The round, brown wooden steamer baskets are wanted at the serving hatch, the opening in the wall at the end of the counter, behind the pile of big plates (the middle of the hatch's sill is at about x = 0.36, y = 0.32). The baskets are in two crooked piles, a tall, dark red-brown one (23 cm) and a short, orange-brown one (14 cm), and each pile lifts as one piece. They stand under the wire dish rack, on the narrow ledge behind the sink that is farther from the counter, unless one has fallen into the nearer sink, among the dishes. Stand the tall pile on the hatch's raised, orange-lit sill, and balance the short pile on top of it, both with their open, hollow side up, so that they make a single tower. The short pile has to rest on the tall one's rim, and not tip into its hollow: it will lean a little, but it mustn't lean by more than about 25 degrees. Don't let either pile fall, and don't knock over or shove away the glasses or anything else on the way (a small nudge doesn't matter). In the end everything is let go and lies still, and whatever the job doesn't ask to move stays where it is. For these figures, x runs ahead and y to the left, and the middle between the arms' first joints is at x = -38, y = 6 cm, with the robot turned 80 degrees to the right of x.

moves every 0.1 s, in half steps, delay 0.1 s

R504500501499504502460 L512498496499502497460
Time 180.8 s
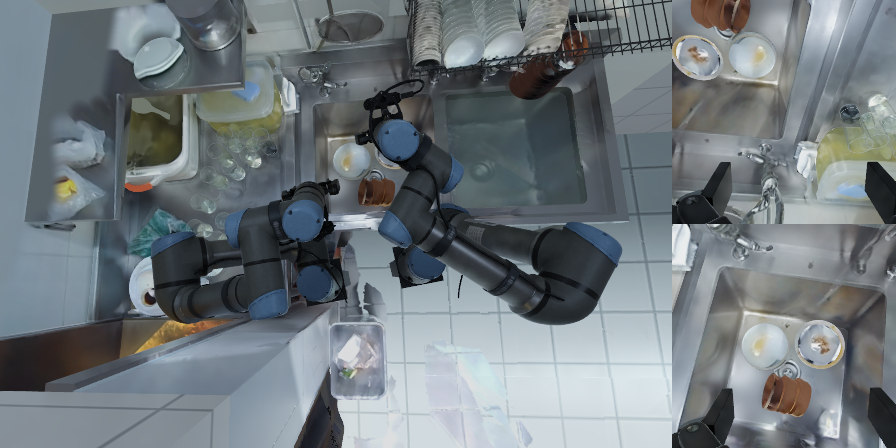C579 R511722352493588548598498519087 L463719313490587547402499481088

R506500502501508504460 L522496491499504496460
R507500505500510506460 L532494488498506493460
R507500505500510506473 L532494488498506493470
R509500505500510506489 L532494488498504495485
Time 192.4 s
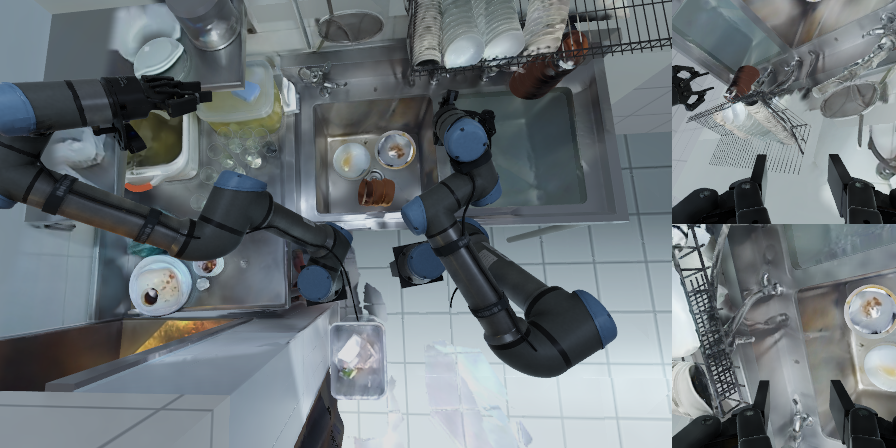C579 R552719363504579561482561423042 L419649346566562543430530565043

hold
hold
hold
hold
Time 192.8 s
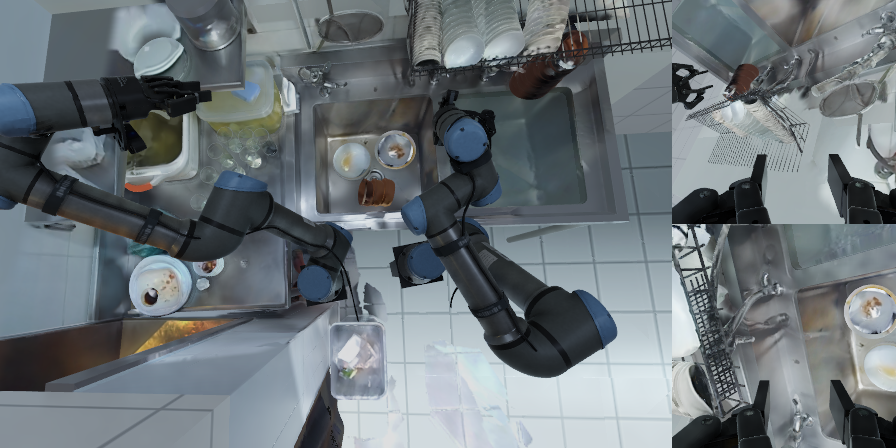C579 R552719363504579561482561423042 L419649346566561543430530565043

R501502503502502501500
R505506510501506504500
R510516520501512509500
R518524532502520513500
R526532541505526517500
R536540547506532519500
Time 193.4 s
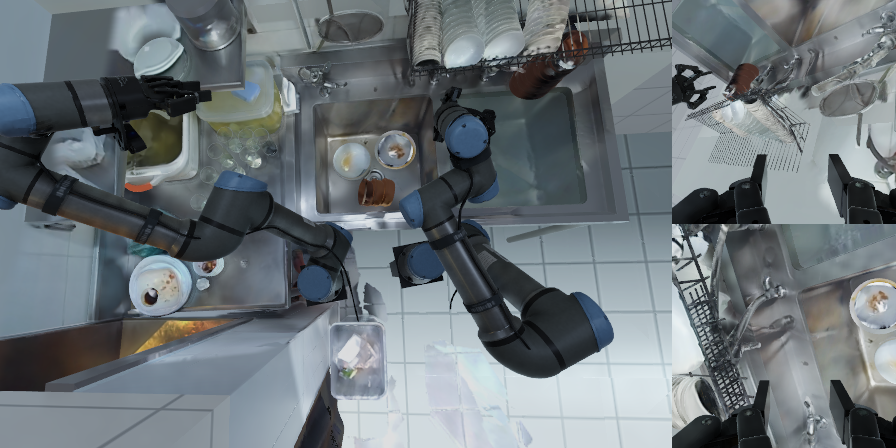C579 R554721367505578562472561426042 L419649346566561543430530565043

R547548553506536524500
R561556556510540527500
R575562557511544529500
R590568551513548530500
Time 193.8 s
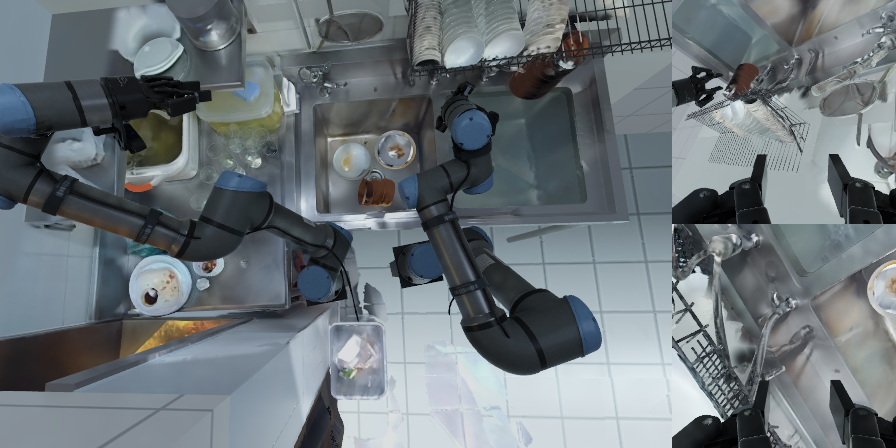C579 R563729377508576565447558438042 L419649346566561543430530565043

R603570545514550533500
R617576536516552533500
R628578522518552534500
R634578506518552532500
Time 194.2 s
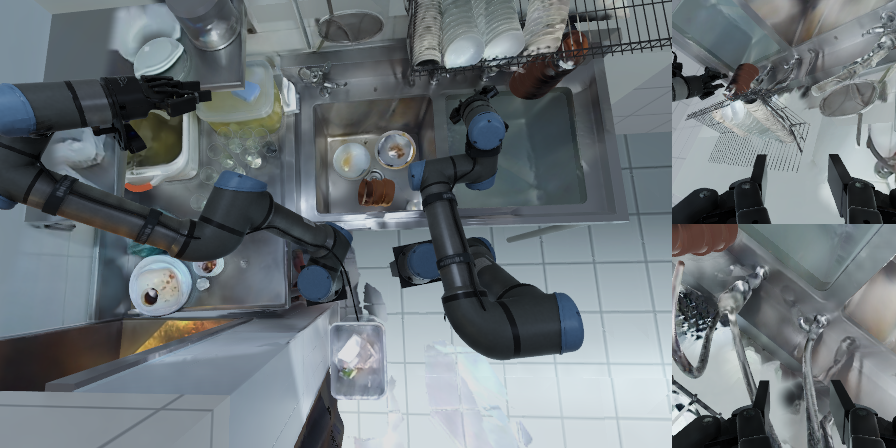C579 R583742385514571569420549465042 L419649346566561543430530565043

R638578490521550531500
R638576475521550531500
R635574461521548529500
R629568448522546527500
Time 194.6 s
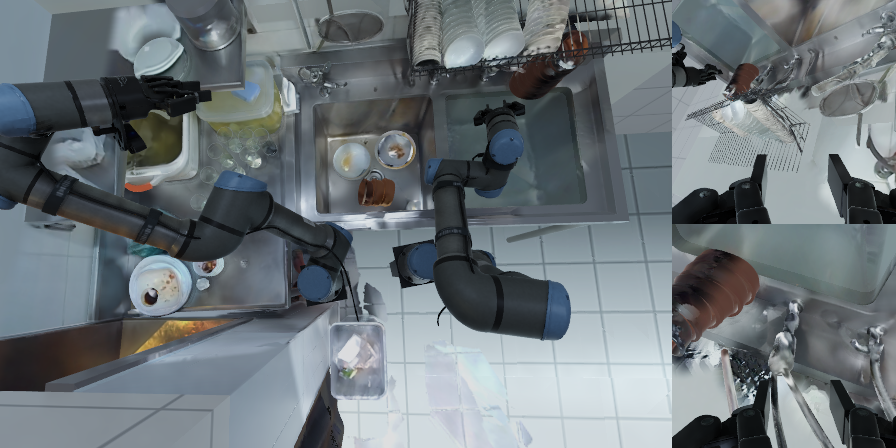C579 R608755383523566572406534499042 L419649346566561543430530565043

R620564437523544525500
R611558427524542523500
R597550424522538521500
R585544424519534518500
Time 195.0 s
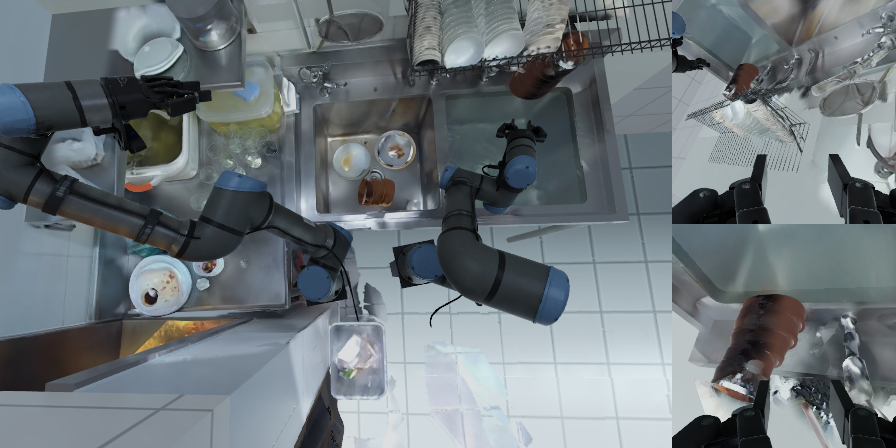C579 R629766372534559573406517529042 L419649346566561543430530565043

R571538428518528515500
R556532433514524514500
R544526443513520511500
R530516458510514508500
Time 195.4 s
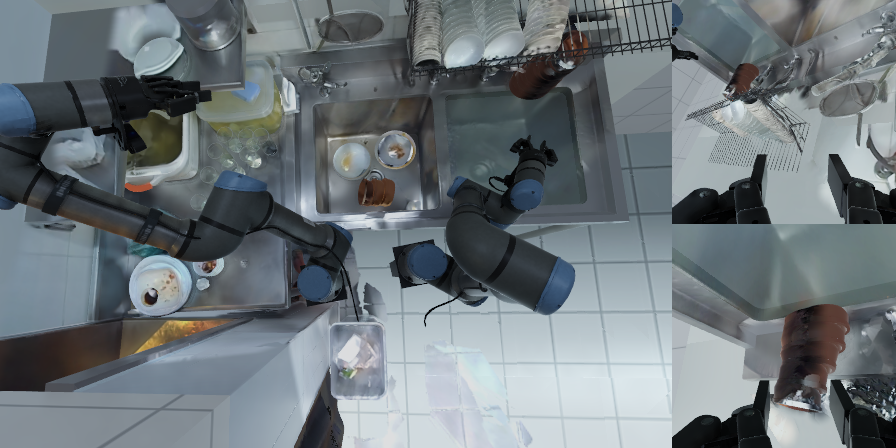C579 R642772359541554573412504547042 L419649346566561543430530565043

R518512474505508504500
R505506487
R499504496
hold
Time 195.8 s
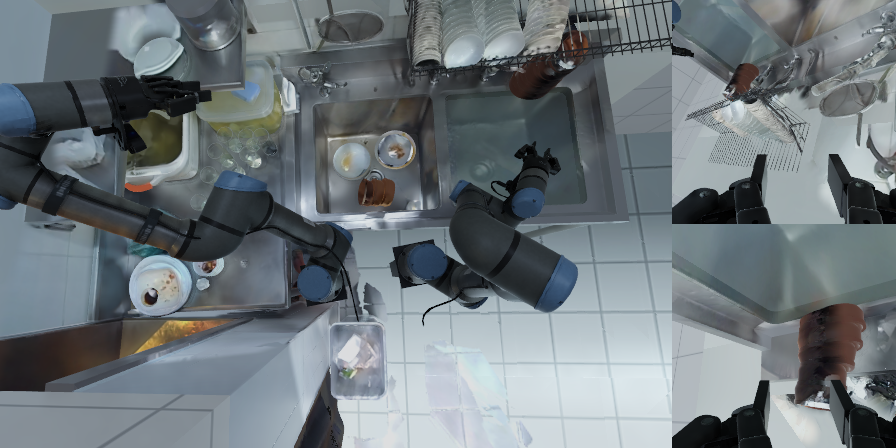C579 R645774355544553573414500551042 L419649346566561543430530565043

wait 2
R505498510
R520492539502498501500
R542484579506496502500
R561480615507494505500
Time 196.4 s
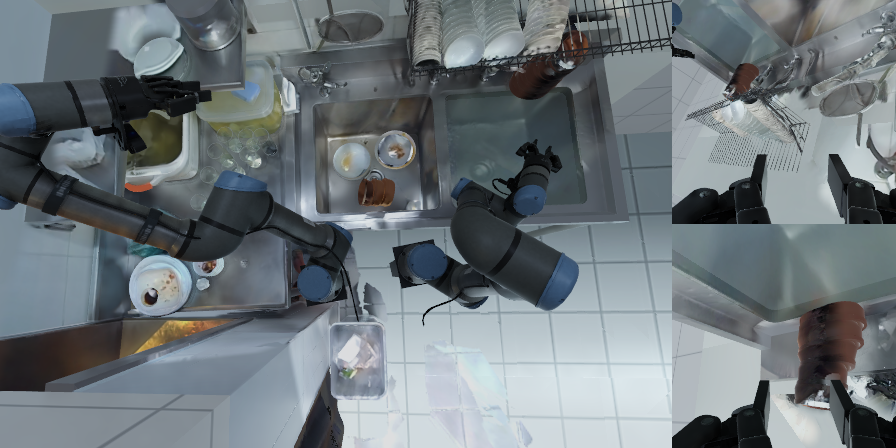C579 R647773359543553573414500551042 L419649346566561543430530565043

R577478640506492506500
R588476657506492506500
R594478663507490505500
R595484662509490505500
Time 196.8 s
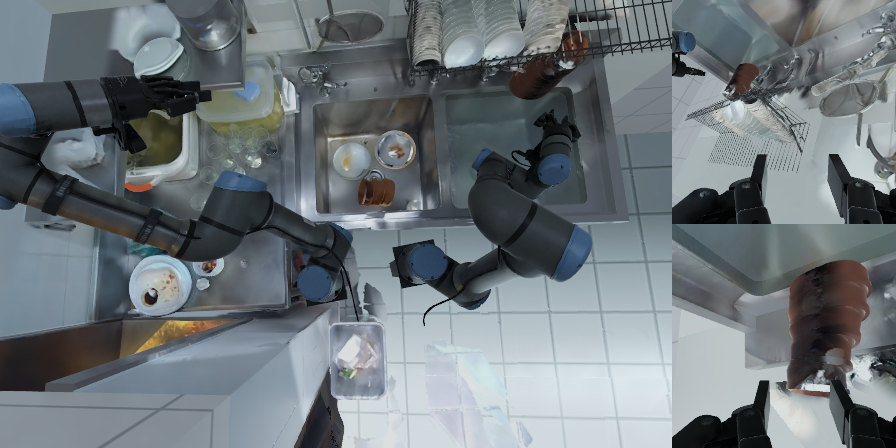C579 R661769385538551577412494547042 L419649346566561543430530565043

R592488652509490505500
R584494632507492505500
R571496610505492504500
R554500581503494503500
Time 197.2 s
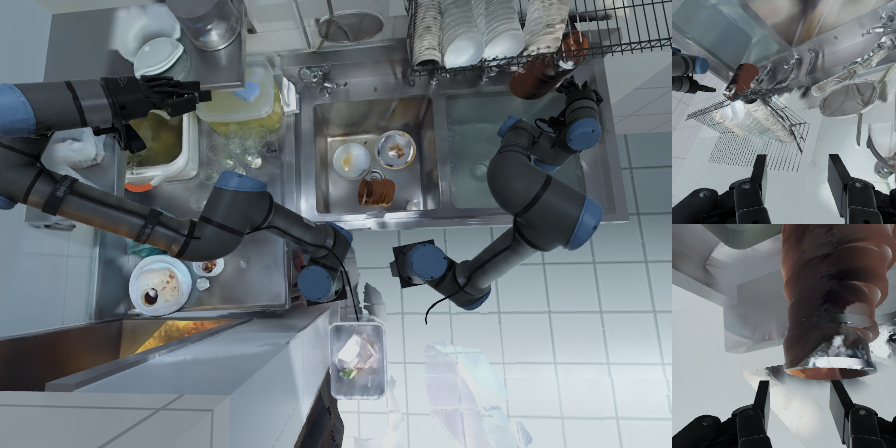C579 R677766411532548582409490541042 L419649346566561543430530565043

R533502550
R516504521
R504504506
hold
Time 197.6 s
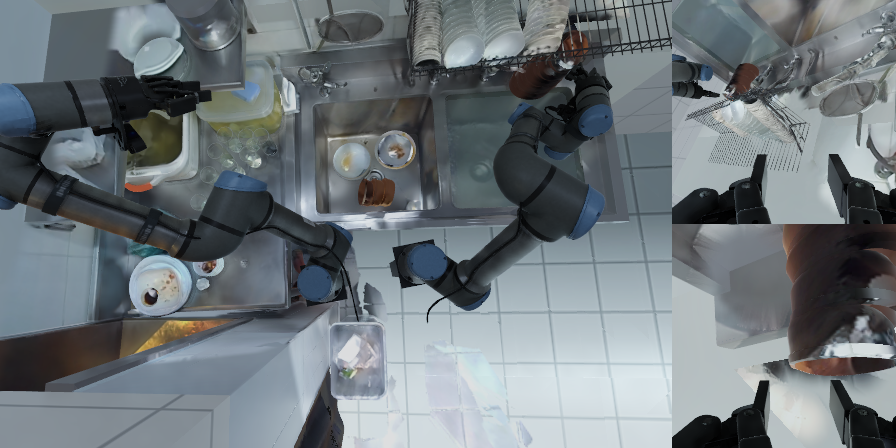C579 R683767420530547583409488539042 L419649346566561543430530565043

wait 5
R503504510
R508510520
R511514529502498501500
R511516529
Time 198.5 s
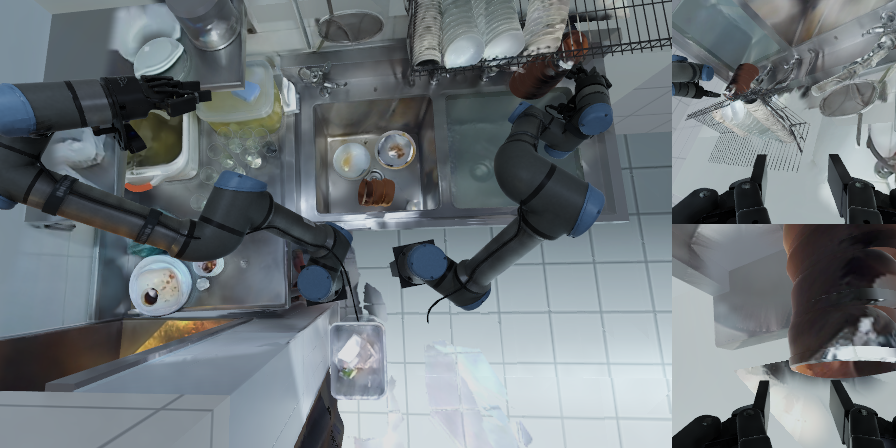C579 R684768422529547583409488539042 L419649346566561543430530565043

R509514529
R510514525
R510514527
R510516525
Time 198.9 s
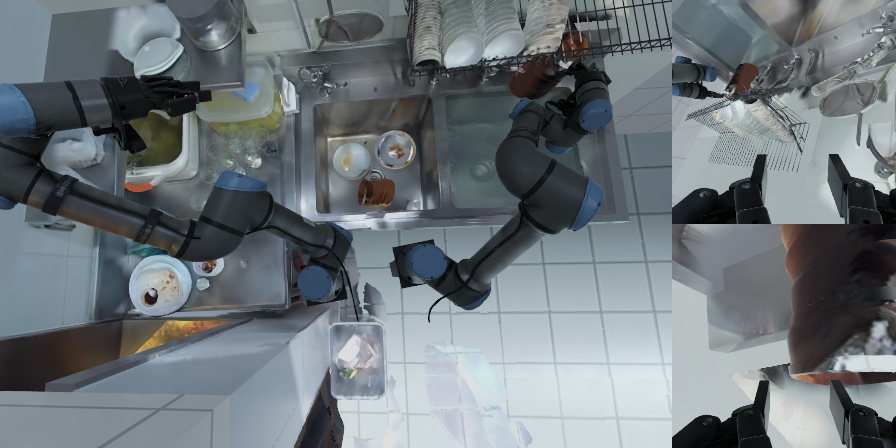C579 R686770427529547584408488538042 L419649346566561543430530565043

R508512520
R507510517
R505510517
R506510519
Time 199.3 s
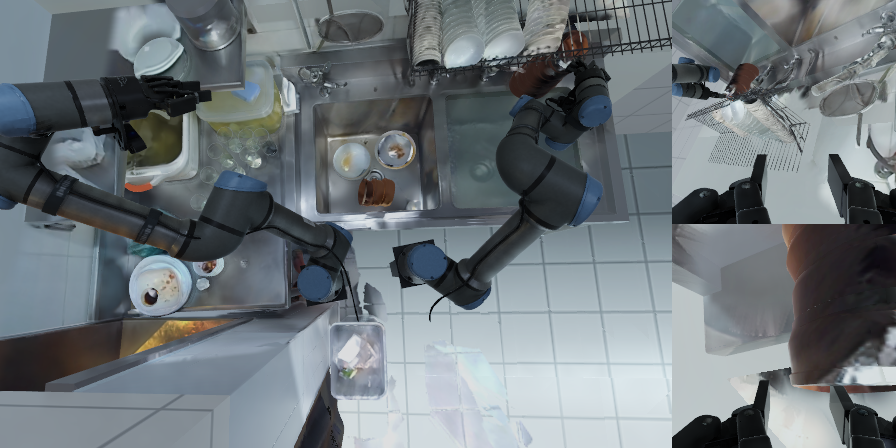C579 R687772431529547584408488538042 L419649346566561543430530565043

R507510517
R505508515
R504510512
R504508512
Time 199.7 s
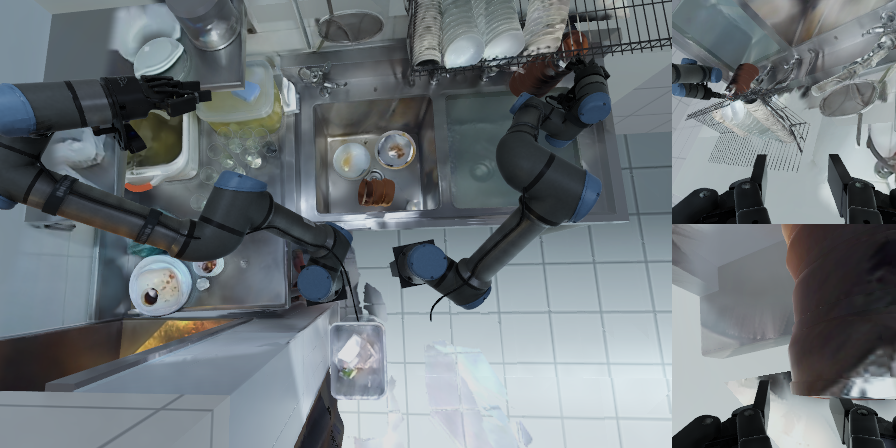C579 R688774434529547584408488538042 L419649346566561543430530565043

R504508512
R503506510
R504506508
R504504508
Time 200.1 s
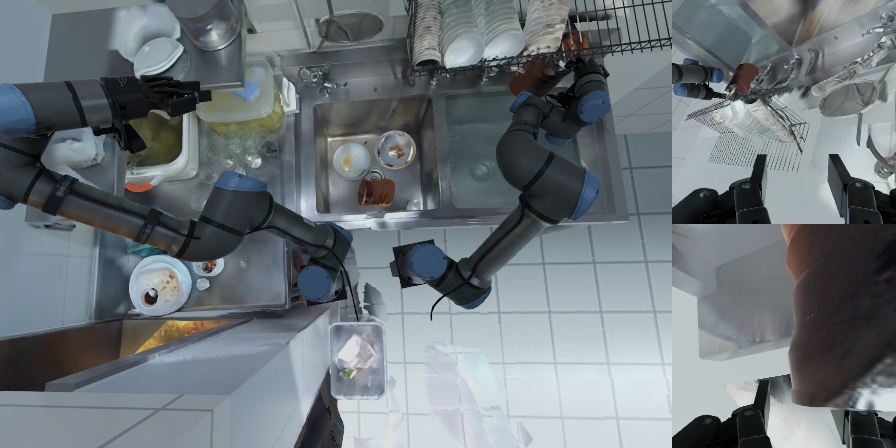C579 R689775436529547584408488538042 L419649346566561543430530565043

R504504508
R502504507
R501504504
R501504504
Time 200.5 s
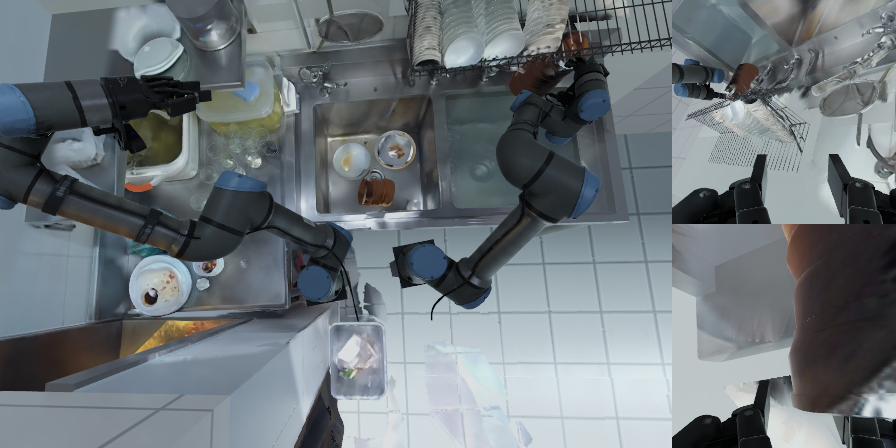C579 R689776437529547584408488538042 L419649346566561543430530565043

R501504504
R502504505
R502504505
R502504505
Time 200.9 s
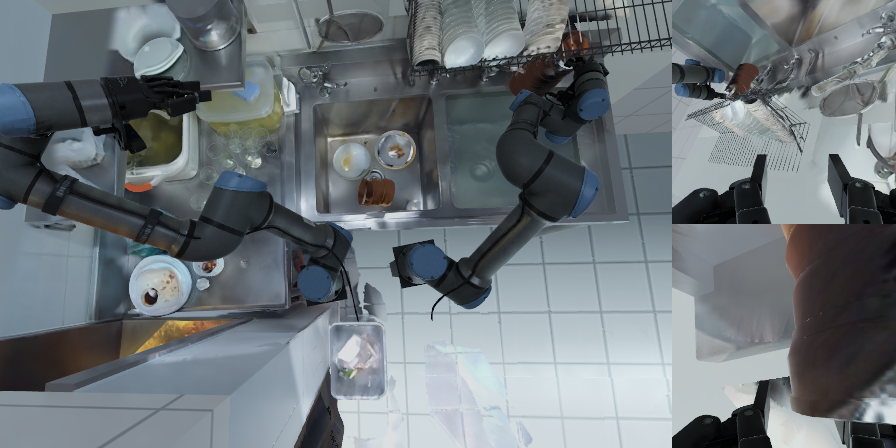C579 R690776438529547584408488538042 L419649346566561543430530565043

R501504504
R501506504
R501506503
R503506503
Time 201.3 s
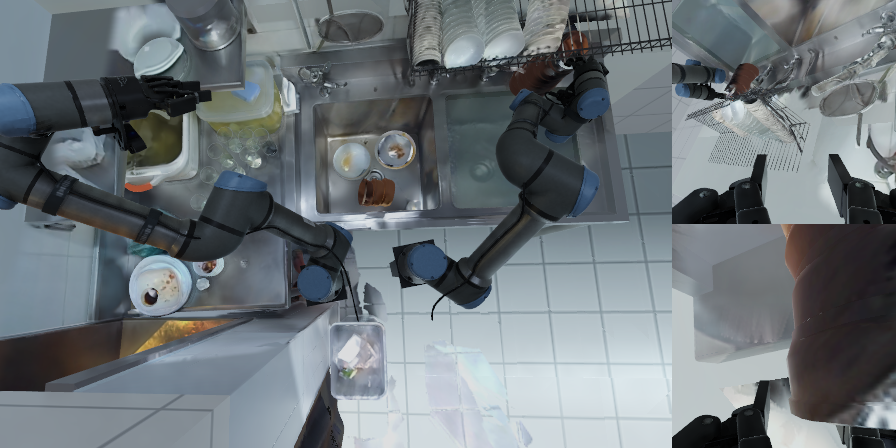C579 R690777439529547584408488538042 L419649346566561543430530565043

R502504505
R502504505
R501502503499500502460
R500502500499500502460
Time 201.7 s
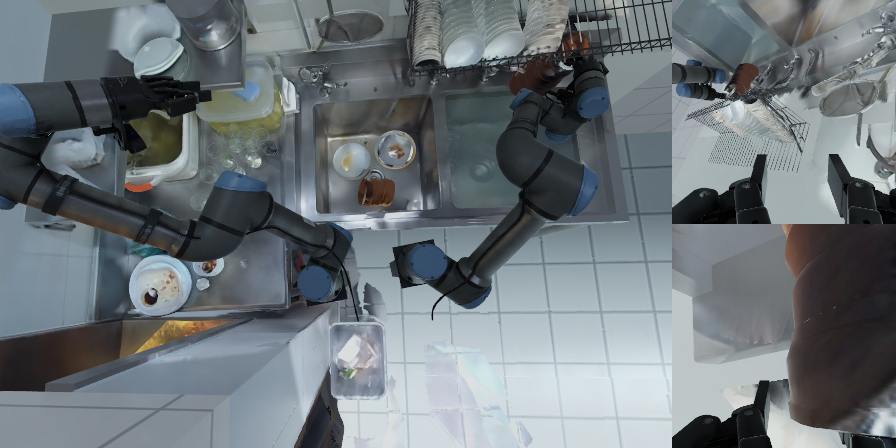C579 R690777439529547584408488538042 L419649346566561543430530565043

R500502500500500500460
R501500498500502500475
R501502498500500500487
R498502499500500500486
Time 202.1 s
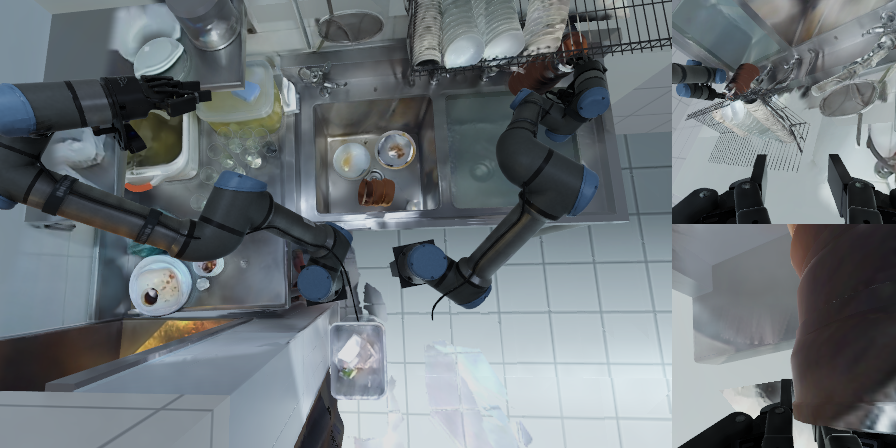C579 R690777439529547584409488538013 L419649346566561543430530565043

R498502499500500500486
hold
hold
hold
